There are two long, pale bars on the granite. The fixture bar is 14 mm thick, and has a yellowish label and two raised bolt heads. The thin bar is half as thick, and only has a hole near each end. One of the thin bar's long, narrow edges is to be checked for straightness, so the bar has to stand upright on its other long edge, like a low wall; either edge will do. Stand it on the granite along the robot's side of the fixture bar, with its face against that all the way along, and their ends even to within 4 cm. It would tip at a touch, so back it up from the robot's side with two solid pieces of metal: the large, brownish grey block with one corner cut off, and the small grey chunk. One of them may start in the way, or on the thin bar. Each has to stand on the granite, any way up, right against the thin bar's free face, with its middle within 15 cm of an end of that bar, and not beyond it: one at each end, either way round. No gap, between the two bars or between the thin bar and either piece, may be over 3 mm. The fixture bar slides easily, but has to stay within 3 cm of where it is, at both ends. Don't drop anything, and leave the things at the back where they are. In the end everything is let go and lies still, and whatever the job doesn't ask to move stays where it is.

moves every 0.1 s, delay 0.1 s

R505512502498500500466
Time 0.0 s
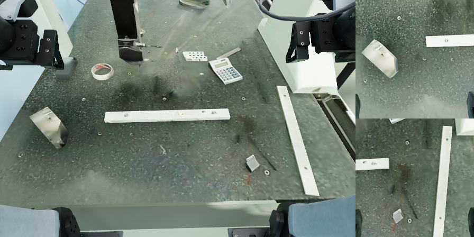C550 R570567344500587550600500500098 L429567340498588547600501503098

R511525503495501500466
R515537504492501500482
R517539505492501500500
R516536507493500500500
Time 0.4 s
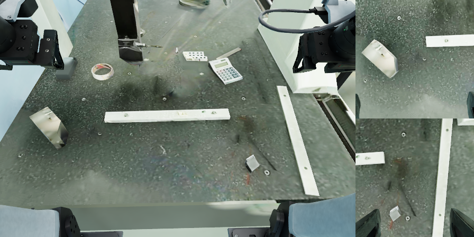C550 R573575344500590544600500498064 L429567340498588547600501503098

R516537507493500500500
R516538507493501500500
R515537505493501500500
R516538505492501500500
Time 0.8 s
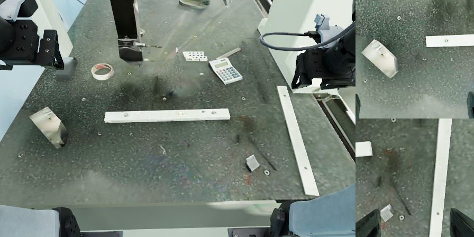C550 R577588345500594535600501496064 L429567340498588547600501503098

R518538505492501500500
R517538504492501500500
R517540503491501500500
R517540503491500500500
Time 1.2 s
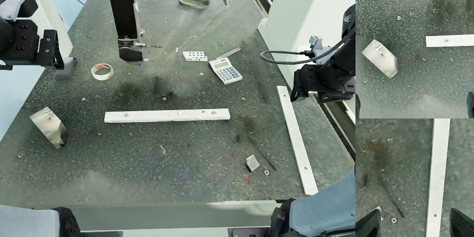C550 R583600346500597526600502493064 L429567340498588547600501503098

R517538503492500500500
R517540502491501500500
R517541501491501500500
R516539501491501500500
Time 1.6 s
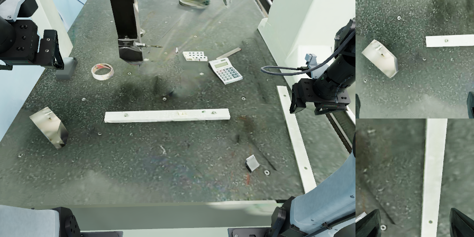C550 R588613348500598517600501491064 L429567340498588547600501503098

R515538500490501500500
R513533499491501500500
R511529498492500500500
R509524497493500501500
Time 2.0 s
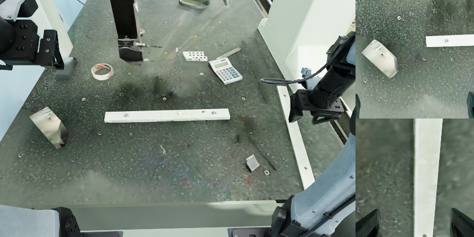C550 R593624349500600509599501489064 L429567340498588547600501503098

R507520497494500501500
R505517496494500501500
R504513496495500501500
R503511496495500501500
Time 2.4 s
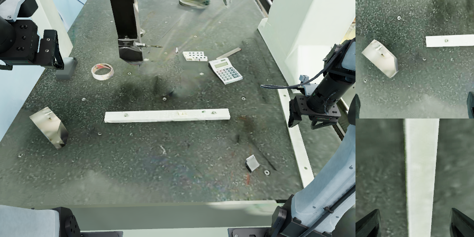C550 R595630349500600505599500488064 L429567340498588547600501503098

R503510496495500501500
R503510496495500501500
R503510497496500501500
R503507497496500501500
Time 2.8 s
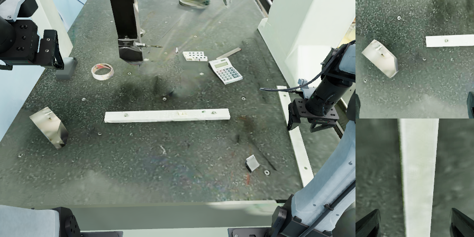C550 R596634349500600502599500488064 L429567340498588547600501503098

R502504497497500501500
R501502497
R501500497
R501500498
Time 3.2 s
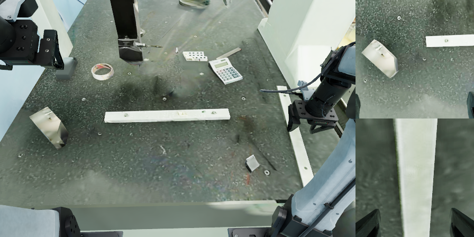C550 R596635349500600501599500487064 L429567340498588547600501503098

R501500497
R500500498
R499499497
R499499497
R499500498
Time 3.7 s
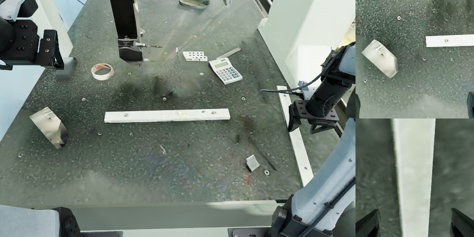C550 R597635349499600500599501488064 L429567340498588547600501503098

hold
hold
hold
hold
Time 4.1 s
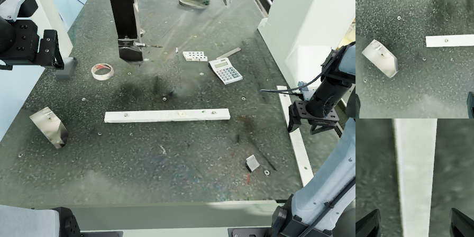C550 R596635348499600499599501488064 L429567340498588547600501503098

hold
R501508500
R501517500
R501523500
R500527498
R499523497
R499518498
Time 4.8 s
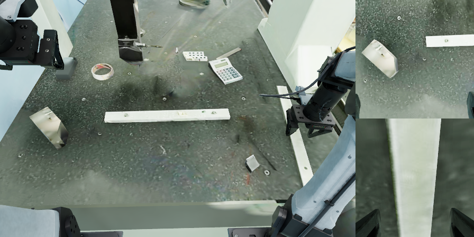C550 R597640348499600499599501488064 L429567340498588547600501503098

R500512499
R500509499
R499507498500500500485
R499507497500500500485
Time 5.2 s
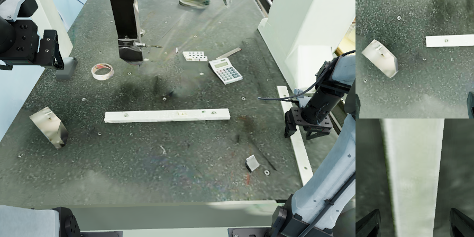C550 R597643349499600500599501488060 L429567340498588547600501503098

R498507496499500500492
R498506496
R498505496
R499503498
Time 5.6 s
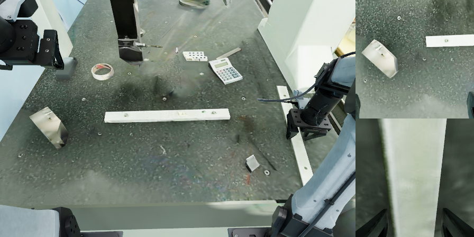C550 R597644348499600499599501488049 L429567340498588547600501503098

R499502499500500500460
R499502499500500500460
R499502499500500500463
R499502499500500500463
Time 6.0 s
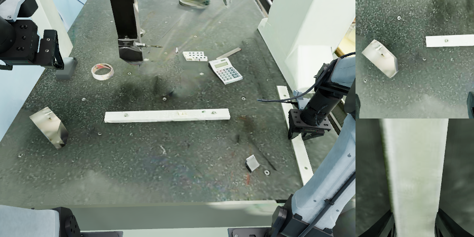C550 R597644348499600499599501488038 L429567340498588547600501503098

R499502499500500500463
R495489498499499500490
R492477496
R483466498499493501490
R474456499499487501490
R476456502500487500490
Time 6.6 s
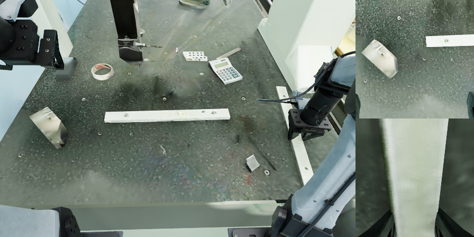C550 R595642347499600497599501490038 L429567340498588547600501503098

R473454507503483499490
R472454510505481499490
R477459510505484499490
R474458511506482497490
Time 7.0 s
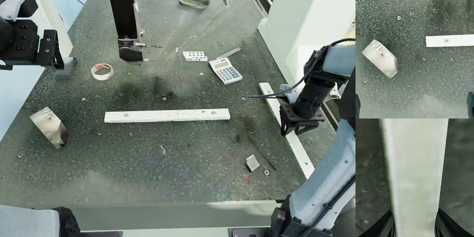C550 R586635347499600494600502507038 L429567340498588547600501503098

R472458511506481496490
R468456511507478493490
R465455513509476492490
R468457512510477491490
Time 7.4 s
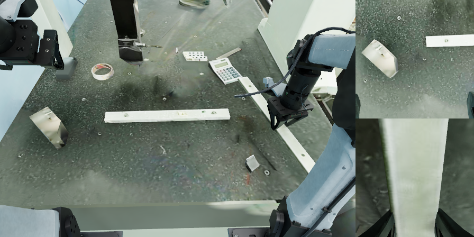C550 R576629349503600495596499528038 L429567340498588547600501503098

R470459511510477490490
R472462511511478489490
R472464512513479488490
R472465513514479488490 L506504503500505500460
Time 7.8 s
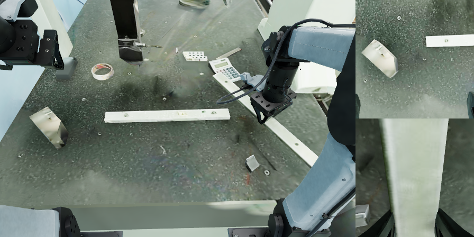C550 R565622351512599501585489551038 L429567340498588547600501503098

R473467513515480489490 L512508507500511500460
R473472513516480489490 L519513510500518499460
R474475513517480489490 L525517514500523499474
R473476514519480490490 L529518516500526498484
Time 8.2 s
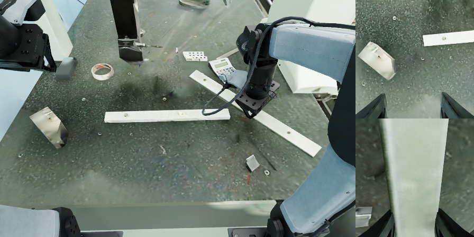C550 R555618353520597513570476568038 L431570341502589546600501494043

R472476516521481490490 L530519517500527498500
R472475518523481491490 L530518516501528498500
R471474520524481492490 L531518515501528497500
R471474521525482494490 L531518515501528497500
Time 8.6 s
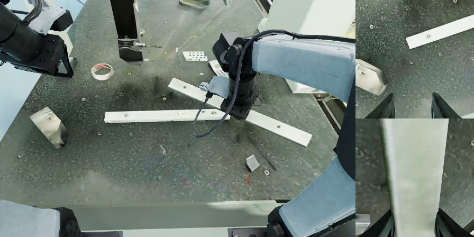C550 R546618354525593528550463579038 L439576346513590542596500470034

R470473523526482495490 L532518515501528497500
R469473523527483496490 L532518514500528497500
R468472524528482497490 L532518513500528497500
R466470525529483498490 L532518512500528497500
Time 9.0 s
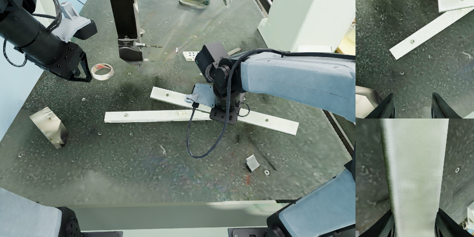C550 R537618355523586545529450582038 L447583350525590536585498447034

R465468525531483499490 L532517512501528496500
R464466526532484501490 L532517511501528496500
R463464526533484503490 L532516512501528496500
R462462527535486505490 L532515512501528496500
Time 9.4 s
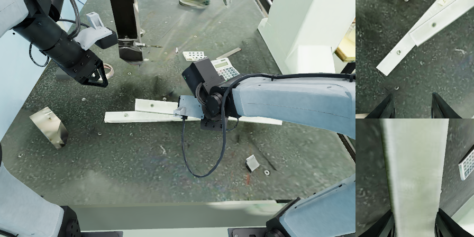C550 R528620356516577561508437577038 L455590354534590527569496428034

R460459528536487507490 L532513512501528496500
R459457527538489508490 L532511512501528495500
R459454527539492509490 L532511510501528495500
R460456526538495510490 L532512508500528495500
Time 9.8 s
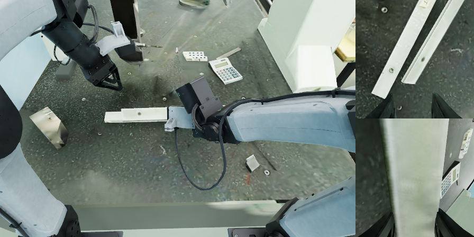C550 R519621358505563578494423563038 L463596359540590516548494413034

R463459524537497511490 L532513505499528495500
R473457521530500512490 L524507501498521496500
R477454519529501513490 L522506499497518496500
R479452518528502514490 L520505498497517496500
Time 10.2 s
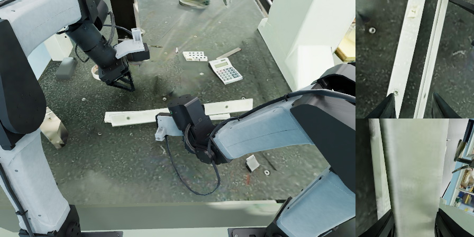C550 R511623361499547588488412547038 L470601364543590507527495404034

R479457516527502514490 L521506499497516495500
R484461512522502513490 L517505495496513495500
R485461510521502513490 L514504494496510496500
R485461510522502513490 L514501494496509496500
